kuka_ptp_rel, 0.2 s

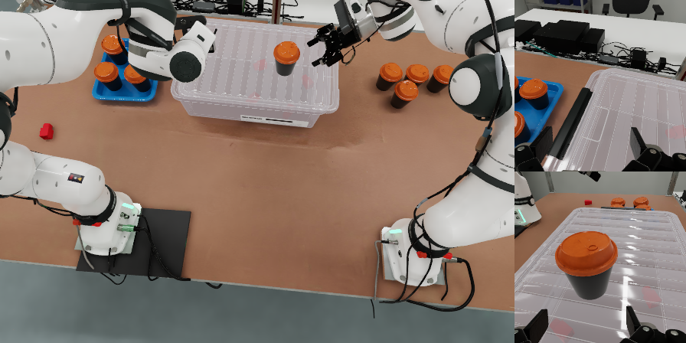R joints 17 28 2 -99 63 115 -118, 580 -127 237, -17 80 -57, 98 20 -1, 89. L joints -7 -11 -31 -140 73 144 -110, 514 274 304, 77 21 -60, 26 -97 -1, 89. Camera -202 -2 1038, 37 2 -93, 9 -100 1

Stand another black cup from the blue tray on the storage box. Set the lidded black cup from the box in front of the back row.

R: PTP_REL {A1 0.05, A2 -0.03, A3 0.02, A4 -0.01, A5 0.01, A6 0.05, A7 0.05}
R: GRIP(89.4)
L: PTP_REL {A1 1.36, A2 -3.18, A3 2.72, A4 -3.95, A5 -0.28, A6 -0.56, A7 -1.38}
L: GRIP(89.4)
